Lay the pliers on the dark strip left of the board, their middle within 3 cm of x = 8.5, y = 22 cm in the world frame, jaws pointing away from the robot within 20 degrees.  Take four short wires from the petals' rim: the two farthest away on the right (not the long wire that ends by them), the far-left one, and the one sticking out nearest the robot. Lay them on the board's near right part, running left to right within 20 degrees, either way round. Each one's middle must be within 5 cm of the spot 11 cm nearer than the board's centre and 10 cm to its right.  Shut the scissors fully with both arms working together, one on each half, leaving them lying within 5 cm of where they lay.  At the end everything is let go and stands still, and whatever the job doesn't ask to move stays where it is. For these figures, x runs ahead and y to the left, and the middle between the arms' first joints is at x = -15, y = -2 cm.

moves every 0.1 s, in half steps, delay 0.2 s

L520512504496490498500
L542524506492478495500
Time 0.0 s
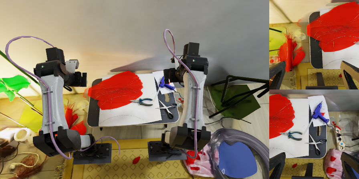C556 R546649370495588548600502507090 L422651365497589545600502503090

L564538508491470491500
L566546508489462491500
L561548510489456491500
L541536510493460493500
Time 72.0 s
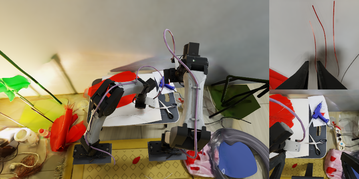C556 R546649370495588548600502507090 L504720367499600501487501401013

L470482568495494506500
L471498556493496507500
L476508548493498507500
L478508538493498505500
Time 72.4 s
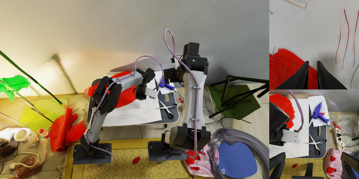C556 R546649370495588548600502507090 L504715380501600503491503400013

L479502530495498506500
L482506522496498504500
L482510516
L483516513
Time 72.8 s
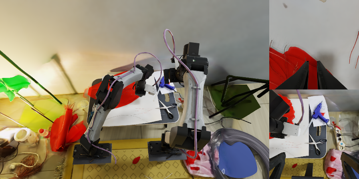C556 R546649370495588548600502507090 L503716386500600502492502400013

L485518513
L487516515498496502500
L488514517
L489512515
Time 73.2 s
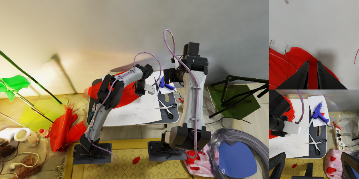C556 R546649370495588548600502507090 L503719387499600500492500400013

L489508513
L491504511
L491500509
L493500509
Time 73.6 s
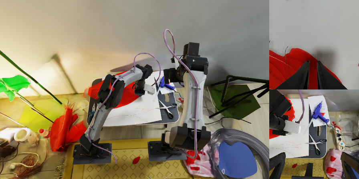C556 R546649370495588548600502507090 L502721388498600500492499400013

L491500509
L491500509
L493500507
L495500506
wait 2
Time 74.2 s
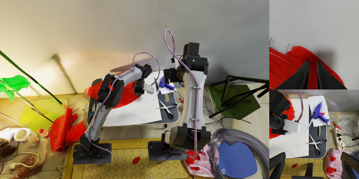C556 R546649370495588548600502507090 L501720389498600500494500400013

hold
L502504500
L504508498
L502512498
L502514498
L500516496
L499518494
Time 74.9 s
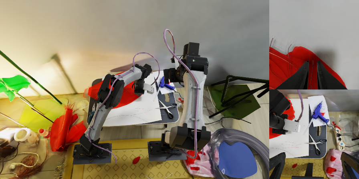C556 R546649370495588548600502507090 L501721390499600501493501400013

L497518492
L497518490
L495520488
L495522488
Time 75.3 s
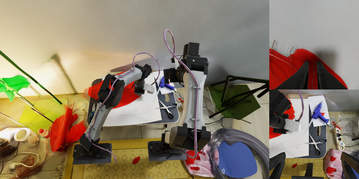C556 R546649370495588548600502507090 L502722390500600502493502400013

L495522488
L495520488
L495518488
L495518488
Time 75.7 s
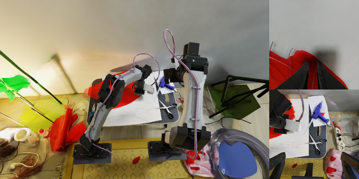C556 R546649370495588548600502507090 L502723390500600502493502400013

L495518488
L493520487
L493518485
L493514485
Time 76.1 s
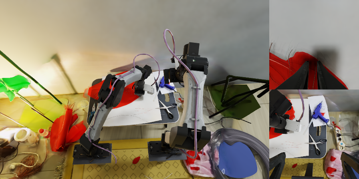C556 R546649370495588548600502507090 L502724391500600502493502400013

L495512488
L495512488
L493510487
L495506488
L500500500500500500500
hold
L500498500
L500496500
L500494500
L500492500
L500490498
L500488500
L500486500
L500484500
L500484500
L500480498498500502500
L500476498496500504500
L498478498
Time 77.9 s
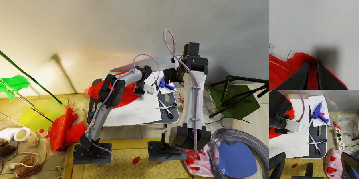C556 R546649370495588548600502507090 L502724390499600501493501400013

L496482498
L495488493
L496488496
L496488498
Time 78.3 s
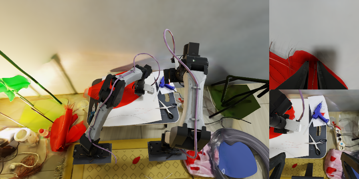C556 R546649370495588548600502507090 L502723390499600500493500400013

L496488498
L496488498
L498488498
L498488500
L500488502
L502488504
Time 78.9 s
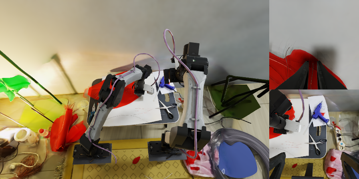C556 R546649370495588548600502507090 L501723389498600499493499400013

L502490504
L503490506
L503490506
L503490506
L503490506
L503490506
L502490504
L502492504
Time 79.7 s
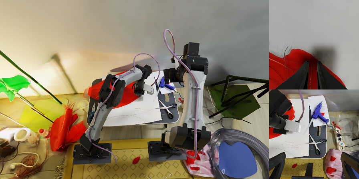C556 R546649370495588548600502507090 L501723389498600499493498400013

L502494504
hold
hold
hold
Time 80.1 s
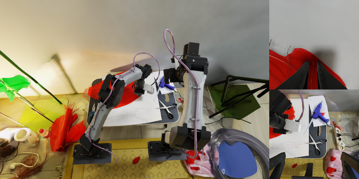C556 R546649370495588548600502507090 L501722390498600500493499400013

hold
L496504496
L497508492
L495510491
L495514491
L497518494
L499518494
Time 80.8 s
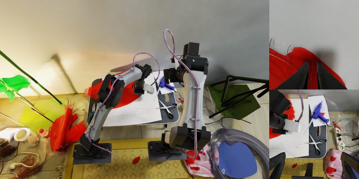C556 R546649370495588548600502507090 L501721389499600500493500400013

L499516494
L499514494
L497514494
L497514494
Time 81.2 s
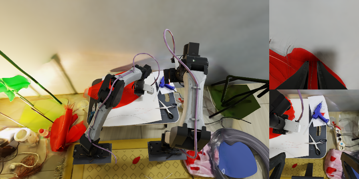C556 R546649370495588548600502507090 L501722390499600500493500400013

L497514494
L499510494
L498508496
L500504498
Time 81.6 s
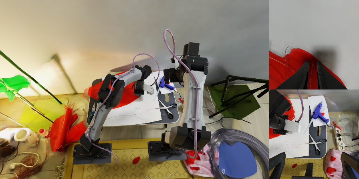C556 R546649370495588548600502507090 L501723389498600500493500400013

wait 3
L500502496
L501504494
L499504488
L500500482
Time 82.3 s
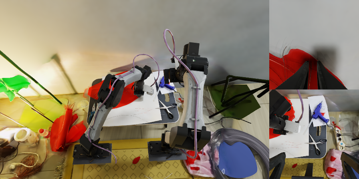C556 R546649370495588548600502507090 L501724389498600500493499400013

L502496480
L504496478
L508496481
L508496481
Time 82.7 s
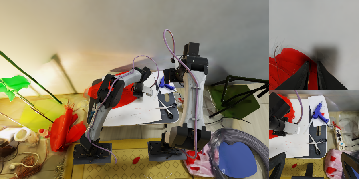C556 R546649370495588548600502507090 L500724386498600499493499400013

L508496481
L505496484
L505496490
L506496497
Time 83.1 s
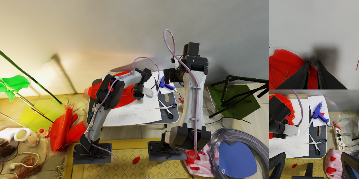C556 R546649370495588548600502507090 L500724383498600499493499400013

L506496499
L506496499
L506496499
L504496498
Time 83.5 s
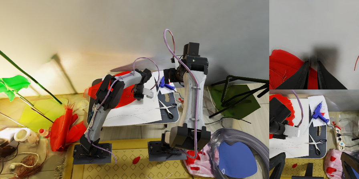C556 R546649370495588548600502507090 L500724383498600499493499400013

L502496498
hold
hold
hold
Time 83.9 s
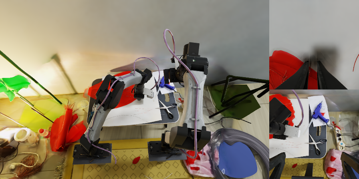C556 R546649370495588548600502507090 L501724383498600500494500400013

L498504498
hold
hold
hold
hold
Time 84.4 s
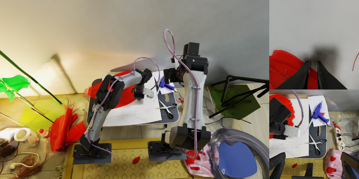C556 R546649370495588548600502507090 L501724383498600500494500400013

L500486504500498496500
L499470508501494494500
L493450530505484484500
L492436549508474475500
L483436575509466469500
L482446591511464467500
L494466572508474473500
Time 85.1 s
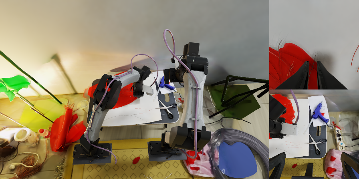C556 R546649370495588548600502507090 L498716389508600504506504400013

L500476570508476473500
L499478576509474469500
L506480567508480473500
L497488580511476471500
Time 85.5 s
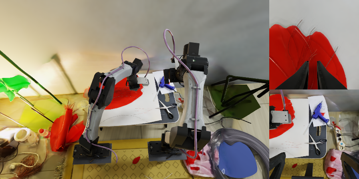C556 R546649370495588548600502507090 L496713397517598508518505402013

L494498588511472471500
L499504572508478475500
L497514582508476473500
L497526582507476472500
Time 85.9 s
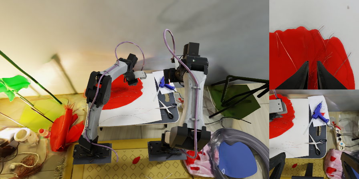C556 R546649370495588548600502507090 L493709409528594518533508406013

L497532574504478474500
L496534572504478476500
L498532564506482476500
L502530562506484478500
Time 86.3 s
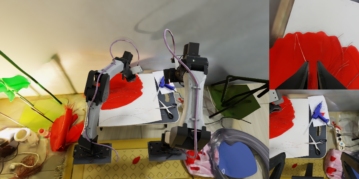C556 R546649370495588548600502507090 L491711416534591523543507410013

L501530556506486480500
L500532548503488484500
L502532540505488484500
L503532534505490486500
